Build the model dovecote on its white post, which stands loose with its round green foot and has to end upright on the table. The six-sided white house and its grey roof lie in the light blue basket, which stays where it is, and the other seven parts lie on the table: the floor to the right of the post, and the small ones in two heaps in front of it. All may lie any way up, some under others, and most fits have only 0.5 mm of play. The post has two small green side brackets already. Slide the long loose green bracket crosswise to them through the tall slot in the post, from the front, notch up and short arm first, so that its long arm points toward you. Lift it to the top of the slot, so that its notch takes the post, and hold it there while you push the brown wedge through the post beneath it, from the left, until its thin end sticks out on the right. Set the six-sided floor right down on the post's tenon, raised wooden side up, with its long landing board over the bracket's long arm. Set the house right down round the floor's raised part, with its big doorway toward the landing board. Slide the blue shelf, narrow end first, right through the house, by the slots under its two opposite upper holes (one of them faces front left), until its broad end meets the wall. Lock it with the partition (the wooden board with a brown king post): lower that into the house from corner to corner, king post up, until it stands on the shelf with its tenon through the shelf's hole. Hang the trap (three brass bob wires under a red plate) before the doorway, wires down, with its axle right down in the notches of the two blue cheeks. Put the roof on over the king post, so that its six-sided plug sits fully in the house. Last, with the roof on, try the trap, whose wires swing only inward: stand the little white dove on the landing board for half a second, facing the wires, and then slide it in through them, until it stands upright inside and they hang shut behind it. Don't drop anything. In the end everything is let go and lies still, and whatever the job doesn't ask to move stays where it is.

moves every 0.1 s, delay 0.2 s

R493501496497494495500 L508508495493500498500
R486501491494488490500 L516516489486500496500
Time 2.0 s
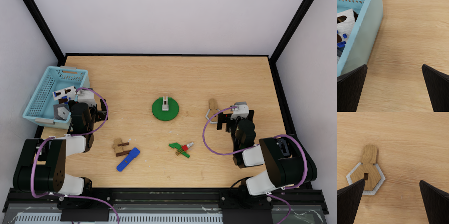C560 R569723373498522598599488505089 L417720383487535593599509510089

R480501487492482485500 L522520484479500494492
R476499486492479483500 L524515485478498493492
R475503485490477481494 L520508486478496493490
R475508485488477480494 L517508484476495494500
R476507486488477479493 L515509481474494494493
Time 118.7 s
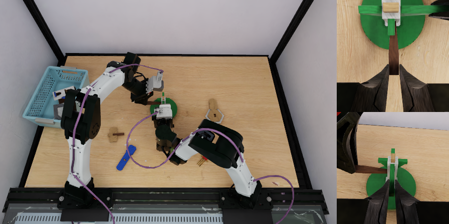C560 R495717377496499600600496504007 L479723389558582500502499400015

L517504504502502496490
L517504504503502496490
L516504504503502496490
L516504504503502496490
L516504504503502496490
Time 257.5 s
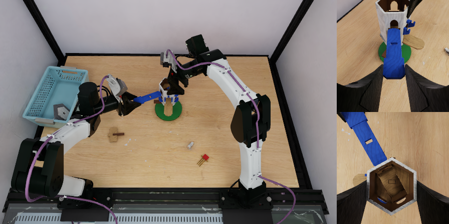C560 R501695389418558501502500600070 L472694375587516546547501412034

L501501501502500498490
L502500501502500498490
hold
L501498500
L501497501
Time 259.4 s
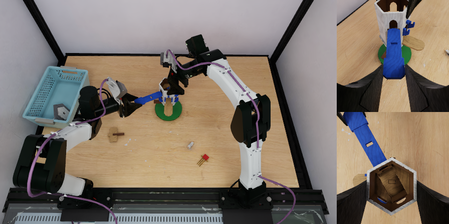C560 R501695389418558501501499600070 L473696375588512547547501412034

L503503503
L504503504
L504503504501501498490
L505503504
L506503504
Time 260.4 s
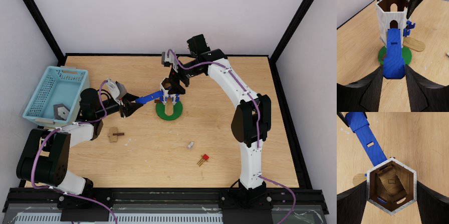C560 R502695390418558502502499600070 L474697376588508546546501411034

R497501497 L505501502
R497501497 L505501502
R497501497 L505501502
R497501497 L505501502
R497501497 L505501502
R497501497 L505501502
R497501497 L505501502
R497501497 L505501502
R497501497 L505501502
R498501498 L503501502
R499501499 L502502502
R500501499499500499490 L501502502
R500501500 L501502501501500499490
L500503501
R501501500 L500503501
L499503501500499499490
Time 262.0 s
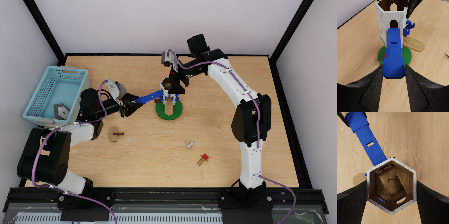C560 R502695390418558502502499600070 L474697376588506547547502412034

L499503500
L499503500
L499502501
L499502501
L499502502
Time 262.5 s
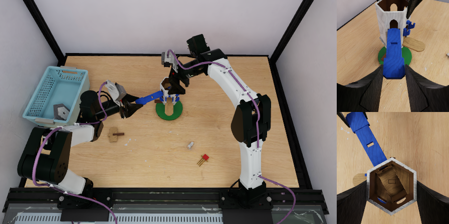C560 R502695390418558501501499600070 L474697376588506547547502412034

L499501501
hold
hold
hold
R500501501 L501500501
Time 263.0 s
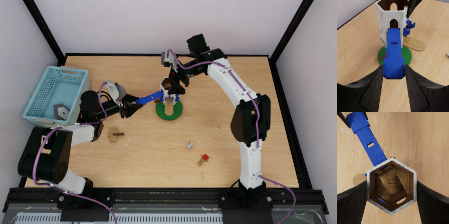C560 R502695390418558501501499600070 L474698376588506547547501412034

R499501500 L503501502501501500490
R499502499 L504501503
R499503498 L505501503
R499503498 L506500503
R499503498 L507500503499502500490
R499503498 L507500504
R499503498 L507500505
R499503498 L506500505
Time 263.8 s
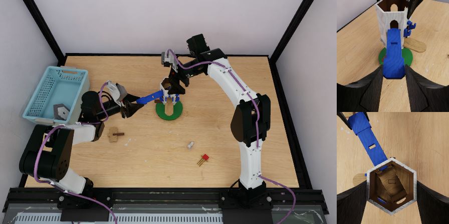C560 R502695390418558501501499600070 L475698377588505547547502412034

R499503497 L506500504
R499503497 L505500504
R499503498 L503500503
R499503498 L503500503
R499503498 L503500502
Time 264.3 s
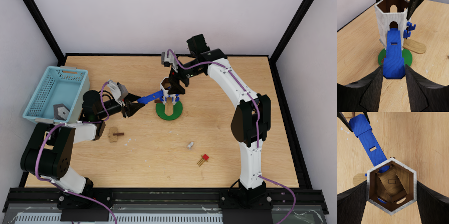C560 R502695390418558502502499600070 L476698377589504546546502411034

R499503498
R499503498
R499503498
R499503498
R499503498
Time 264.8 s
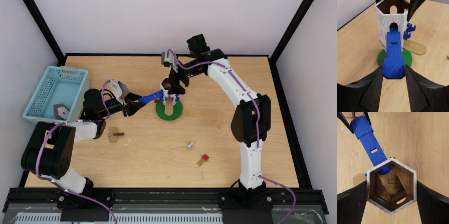C560 R502695390418558502502499600070 L476698378589505545545501411034

R499503498
R499503498
R499503498 L503500501501500499490
R499503498 L506500503
R499503498 L509500505
R499503498 L511500507
R499503498 L511500507
R499503498 L511500506
R499503498 L511500506501499498490
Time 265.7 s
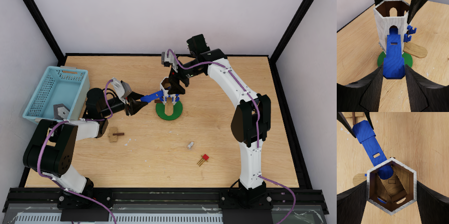C560 R502695390418558502502499600070 L479698379589505545545502411034

R499503498 L510500506
R499503498 L510501506
R499503498 L509500506
R499503498 L508500505
R499503498 L507500505
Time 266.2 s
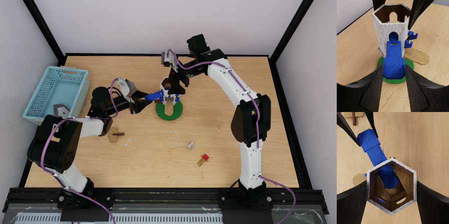C560 R502695390418558502502499600070 L484698382589504545545503411034

R499503498 L507500505
R499503497 L507500505500499498490
R499503498 L505500503
R499503498 L502500502
R499503498
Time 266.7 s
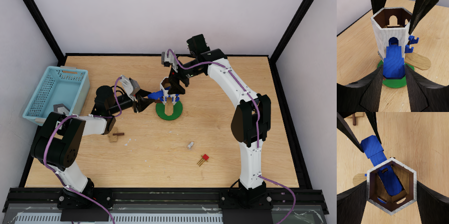C560 R502695390418558502502499600070 L486698383589503545545503411034

R499503498
R499503498
R499503498
R499503498
R499503498
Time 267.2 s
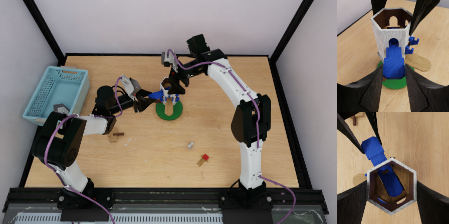C560 R502695390418558502502499600070 L486698383589503546546502411034

R499503498
R499503498
R499503498
R499503498
R499503498
R499503498 L500500501
R499503498 L501501501
R499503498 L503501502
R499503498 L503501502
